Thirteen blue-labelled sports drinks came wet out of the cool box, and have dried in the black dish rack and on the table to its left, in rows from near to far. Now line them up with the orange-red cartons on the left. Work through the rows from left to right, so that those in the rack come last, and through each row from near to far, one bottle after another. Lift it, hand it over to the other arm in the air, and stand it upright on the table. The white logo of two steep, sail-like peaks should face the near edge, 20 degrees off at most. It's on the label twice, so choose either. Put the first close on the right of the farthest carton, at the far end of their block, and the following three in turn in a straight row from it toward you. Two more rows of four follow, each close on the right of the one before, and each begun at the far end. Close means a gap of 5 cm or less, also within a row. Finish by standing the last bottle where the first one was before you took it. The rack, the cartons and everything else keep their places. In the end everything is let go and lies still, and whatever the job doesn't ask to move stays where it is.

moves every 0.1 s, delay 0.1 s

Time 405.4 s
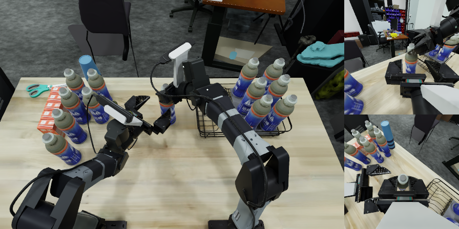C560 R493660367443561554571503571038 L490665352559508580581497441091

R492450484511496506490 L504522501494503504500
R493451485511496506490 L504522502494502504500
R493450485511496506490 L504522502494502504500
R494454486510497506490 L503518501495502503500
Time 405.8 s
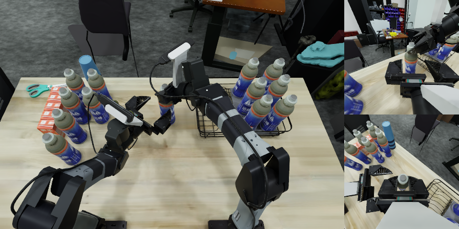C560 R492659366442560555570503572038 L490667352560511579580497440091

R496462489508498505490 L502510500497501502500
R499475493505499504490 L501503500
R501491497
R502502501
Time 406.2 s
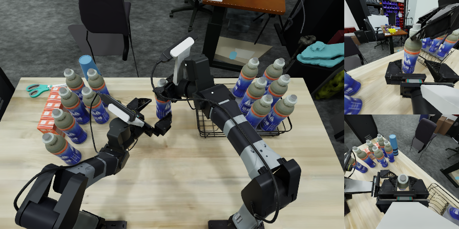C560 R491647363437552558567500574038 L491671352561515578579496439091

R502507502
R502505502
R502503503
R502503503
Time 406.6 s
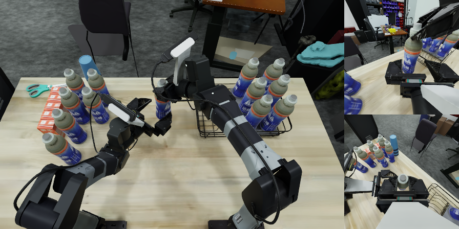C560 R491647362437552557567500574038 L491671352561515578579496439091

R502503502
R501503502
R501502502
R501502502
R501502502
R500502502
R500502502
R500502501
R500502502
R500502501
R500502501
R500502501
R500502501
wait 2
L505500508
L511501516
L513504521
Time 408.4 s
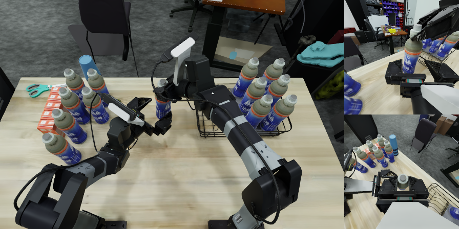C560 R491647363437552558568500573038 L491670354561514578579497439091

L513509519
L512509514498501501500
L511508511
L508507506498501501495
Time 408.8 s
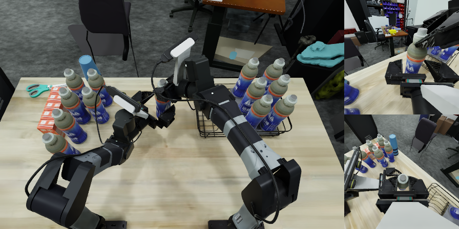C560 R491648363437552558568501573038 L494670361560514579580497440091

L506508502498501501495
L505507500498501501491
L505508500499500501494
L505507500499501501491
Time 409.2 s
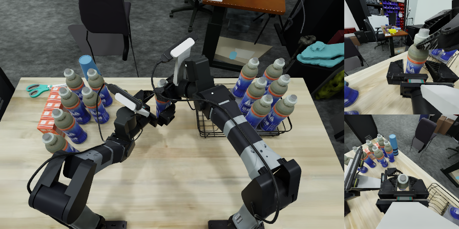C560 R491648363437552558568501573038 L495670362560515578580497440083

L504507500499501501493
L503505500499501501460
L503502500500500500460
L501501500500500500460
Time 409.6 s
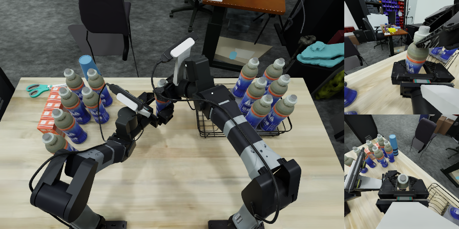C560 R491648363437552558568501573038 L496671362561516578579496439062

L501502500500500500460
R501501500499500499531 L501501500500500500460
R501503499499500499531 L501500500
R508500493500504500526
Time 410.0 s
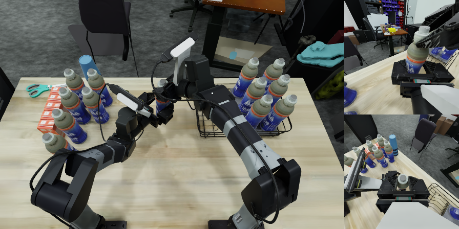C560 R491647363437551558568500573054 L496674362560518578580496440062

R516500486499508501500 L500482500505500498490
R528503477499514501500 L499469500509500497490
R536507474499519501500 L500468500509500496490
R541517475498523501500 L490469498509496496490
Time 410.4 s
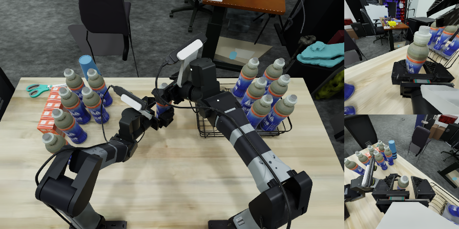C560 R494641359439544565572499569068 L496680362559524577580495441062

R543526478497524501500 L480470496509491496490
R544536482496524500500 L468476492507485497490
R544542485495524500500 L460477490506481497490
R544545486496524499509 L455471491508478496490
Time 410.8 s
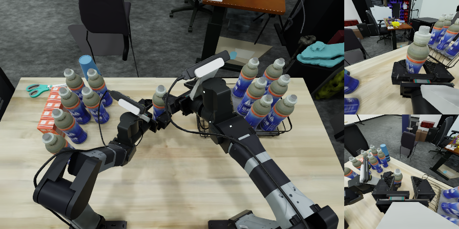C560 R506641353451537579585500552068 L491681360552524582585496447062

R545545486496524499509 L454467492509477495490
R545545485497524499512 L453469492509476494490
R545544485497524498508 L452472491508476494490
R546544485497524498512 L451476490507475494490
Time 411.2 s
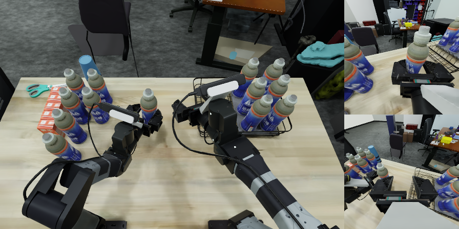C560 R518647349468532589594502533081 L479680357533522592594499466062

R546544485498524498509 L450476489507475494490
R547544484498524497505 L450475489508475494490
R547545483497524497500 L450475489508475495490
R547544482497524497500 L450477488508475495490
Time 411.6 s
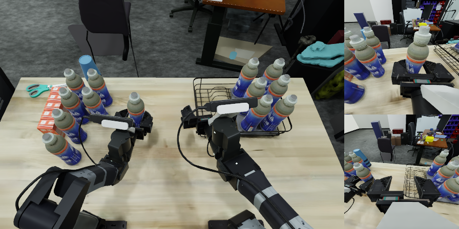C560 R530654346486527595599504513091 L466681353512522597599500488062

R547544481498524497500 L449479487508475495490
R547543481498524496500 L449481487508474495490
R547544480497524495500 L448483486508474495490
R547543479497524495500 L446483486508473495490
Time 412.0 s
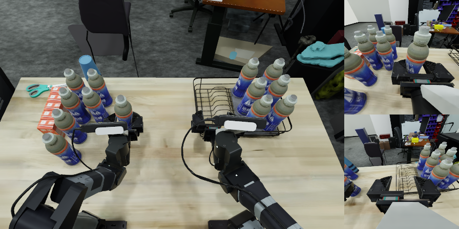C560 R543660342506521598600505492091 L454681350489520597599502510062

R548542478497524495500 L445485485508473496490
R548542478497524495500 L445486484508473496490
R549542477497525494500 L443488484508472496490
R551543480497526494500 L442493482506472497490
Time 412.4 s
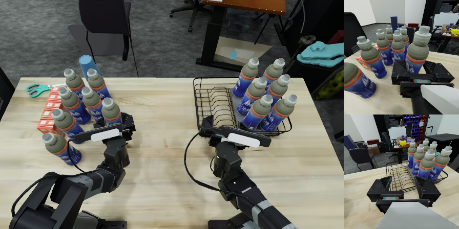C560 R554665338525515596596507474091 L442680347468516594595501532062

R553545483495527493500 L444498482505473497490
R543540485492521493500 L457501485504479498490
R537535489491519493500 L463503486503482498490
R533529494493518494500 L469504487503485498490
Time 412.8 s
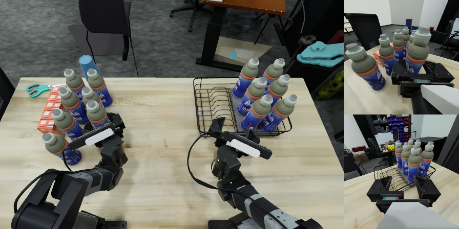C560 R565671337544510589589509455091 L430679344449513585586500552062

R532530497492517493500 L470504488503486498490
R529526496491515494500 L473504489503487498490
R524520497492513494500 L478505490502490498490
R519514499494511495500 L483505492503492497490
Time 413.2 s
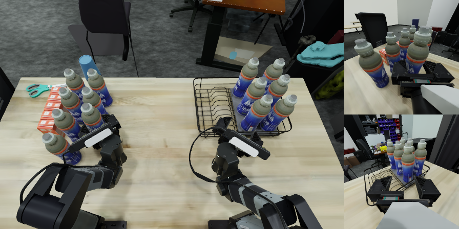C560 R572675338555509583583507444091 L424682343441513579580500560062

R516512501494510495500 L486504493503494497490
R516511501494509495500 L487504493503494497490
R516511501494509495500 L487504493503494497490
R516511501494509496500 L486504493503494497490
